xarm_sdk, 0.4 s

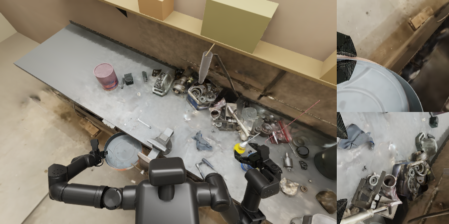R 267 -453 283, 77 26 -58, 36 -93 5, 95. L 373 509 -85, 42 8 -90, 18 -98 -1, 4. Camera -48 -15 1302, 49 -1 -87, -4 -100 -1
right.set_servo_cartesian([267.4, -453.1, 282.9, 175.4, -54.4, 24.7])
right.set_gripper_position(850)
left.set_servo_cartesian([373.3, 508.9, -85.5, -179.6, -25.3, 10.1])
left.set_gripper_position(38)

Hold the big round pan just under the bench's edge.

left.set_servo_cartesian([388.4, 498.9, -81.5, -180.1, -26.1, 10.3])
left.set_gripper_position(0)
